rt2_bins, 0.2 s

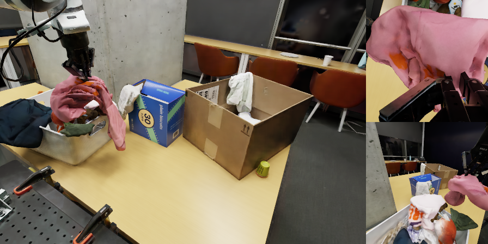R 547 157 358, 16 8 -98, 90 39 18, 15. Camera 169 -445 612, 73 43 -52, 54 -84 7

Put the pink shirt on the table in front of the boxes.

0 130 106 126 128 128 128 255
